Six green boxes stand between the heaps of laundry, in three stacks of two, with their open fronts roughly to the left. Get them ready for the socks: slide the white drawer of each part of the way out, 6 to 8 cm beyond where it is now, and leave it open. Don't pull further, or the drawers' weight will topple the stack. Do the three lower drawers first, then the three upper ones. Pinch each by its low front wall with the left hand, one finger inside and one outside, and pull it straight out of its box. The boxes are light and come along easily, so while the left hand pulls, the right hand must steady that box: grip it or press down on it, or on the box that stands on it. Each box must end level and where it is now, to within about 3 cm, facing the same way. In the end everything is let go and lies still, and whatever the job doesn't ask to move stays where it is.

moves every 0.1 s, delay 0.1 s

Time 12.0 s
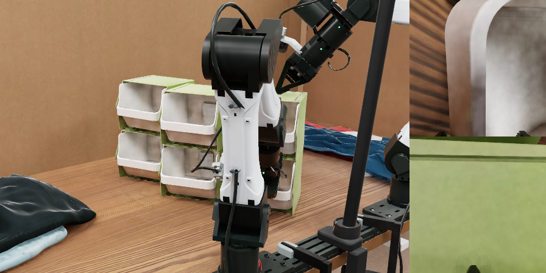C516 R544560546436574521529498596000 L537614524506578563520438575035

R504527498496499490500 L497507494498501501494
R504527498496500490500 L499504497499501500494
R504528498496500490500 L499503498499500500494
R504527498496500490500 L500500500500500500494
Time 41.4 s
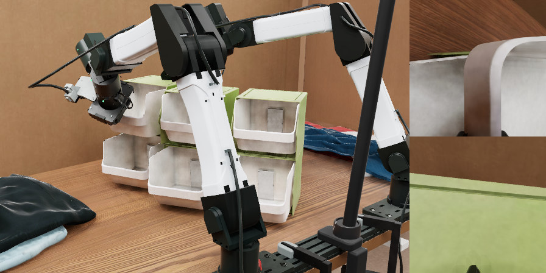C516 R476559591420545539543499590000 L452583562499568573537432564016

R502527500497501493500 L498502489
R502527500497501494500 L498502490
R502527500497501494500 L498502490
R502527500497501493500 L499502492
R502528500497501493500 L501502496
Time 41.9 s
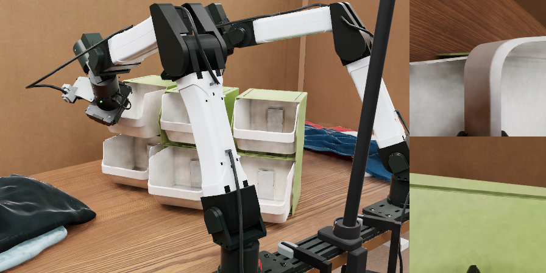C516 R476559591420545539543499590000 L451583559498568573537433564016

R502527501497501493500 L502502499500500499536
R502527501497501493500 L503502500500501499536
R502527501497501494500 L501498502501501500519
R502527501497501494500 L500494504
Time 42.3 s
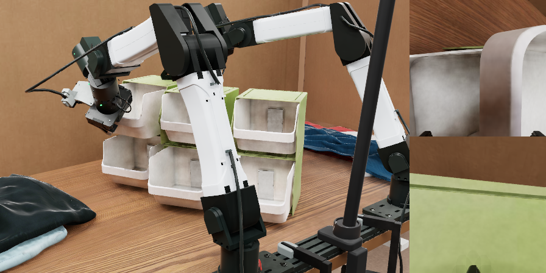C516 R476559591420545539543499590000 L451585558499570572536433566050

R502527501497501493500 L500494504
R502528500497501493500 L500494503
R501512500497501493500 L499487502
R501497500497501493500 L498480500
R498482501498501495500 L496473499
R494480504 L494471500503500503500
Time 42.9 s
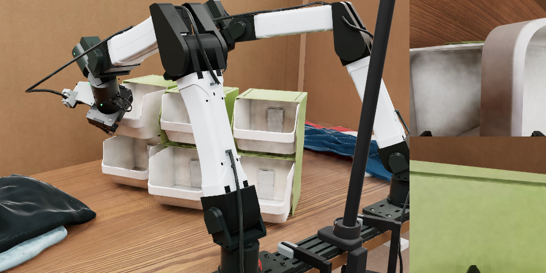C516 R478559590423552537543499590000 L452584557500571571535434566050

R500474495500500500500 L493463495503500502500
R510467486500498499500 L495456488502499501500
R518467477500497499500 L502450482503499501495
R523466471500497500500 L511450479504499502495
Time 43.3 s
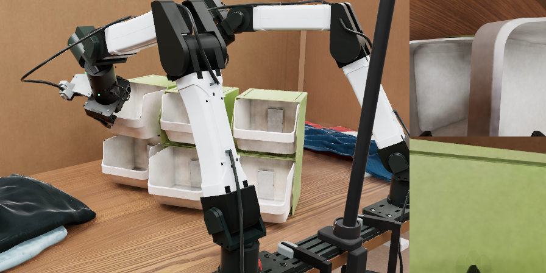C516 R481559589429561535543499590000 L452579554502573569532435569050

R521466470501497502500 L515456481504500502494
R521468466501496502500 L522469480503500501500
R523473464501495500500 L528484478501500498500
R522476467501496500500 L530495478499500496500
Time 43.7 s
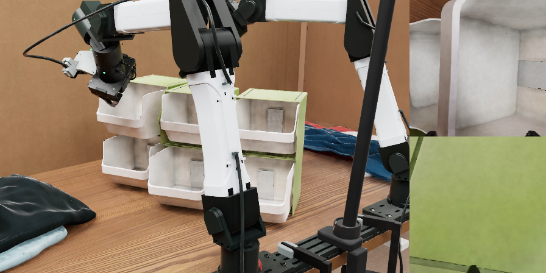C516 R490557581432566531540499591000 L457566547500570571533433566045

R521478466501496500500 L534499479498499496500
R524480465500496500500 L537501478498499495500
R522482468500496500500 L535501480498498495500
R518485474501497501500 L535500480497498496500
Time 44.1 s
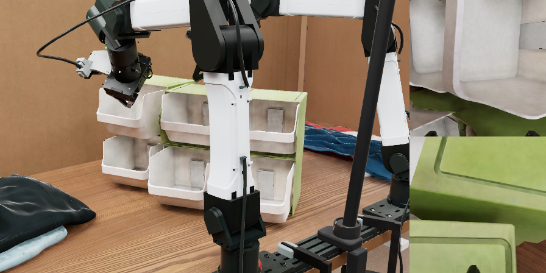C516 R498557571435572526536499593000 L467565540502571570532433567045

R514490478501497501500 L536502478497497496500
R512494480500498501500 L533504480496497496500
R506496486 L531504480497497496500
R502496491501499504500 L527505481497497496500
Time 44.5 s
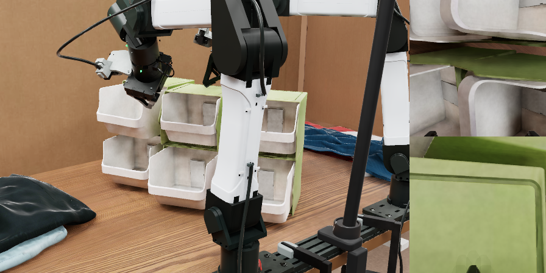C516 R504559565438575523533499594000 L478563533504572570530433568045

R499497493502500504500 L526506482496497496500
R498500494501500503500 L521505485496497497500
R499504494 L517505488497497497500
R500507493 L514507489497497497500
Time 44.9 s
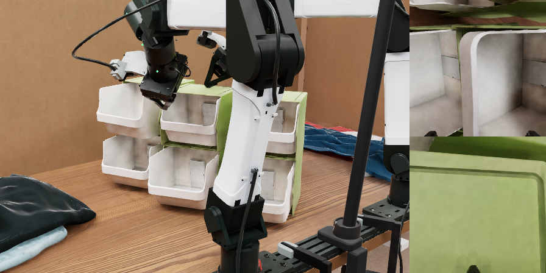C516 R504560564435573524533499594000 L487563528505572569528433568045

R500510493 L512507491497497497500
R500512493 L511506492497497498500
R500515493 L509506493497497498500
R501517493 L509506493496497498500
